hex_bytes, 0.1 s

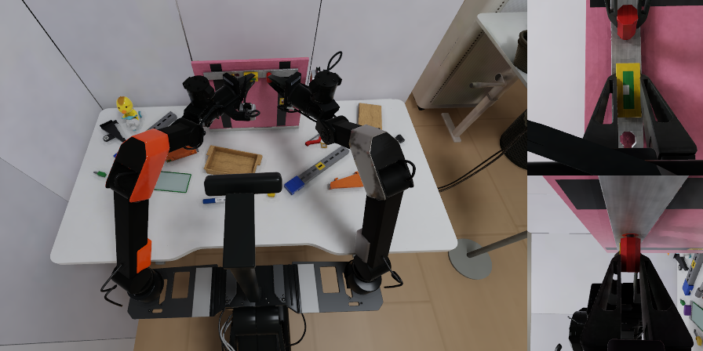R 15 544 620, -75 0 66, 0 100 0, 15. L -40 545 626, 70 -1 71, 1 100 1, 18. Camera 806, -1 87 49, 100 1 0

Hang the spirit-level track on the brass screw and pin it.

7E77F97EA800800800FFF800800800800800800F41
